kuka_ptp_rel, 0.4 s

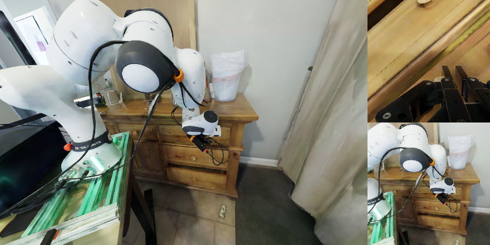R joints -40 67 38 -119 -1 175 -41, 541 130 -213, 12 57 -81, -40 78 48, 12. Camera 247 -493 299, 24 86 -46, 94 -32 -10

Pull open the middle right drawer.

PTP_REL {A1 -4.55, A2 2.31, A3 -1.97, A4 -1.88, A5 -4.30, A6 2.01, A7 -8.37}
GRIP(23.3)
